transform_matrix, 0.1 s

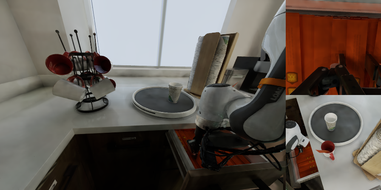R 348 101 -114, -9 5 -99, 46 89 0, 36. Camera 271 494 326, 74 -53 -41, -57 -82 3
matrix: -0.883 0.461 -0.091 0.348 0.458 0.887 0.051 0.101 0.104 0.004 -0.995 -0.114; gripper: 0.036

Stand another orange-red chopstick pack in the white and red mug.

matrix: -0.884 0.459 -0.095 0.349 0.456 0.889 0.050 0.101 0.107 0.000 -0.994 -0.116; gripper: 0.035
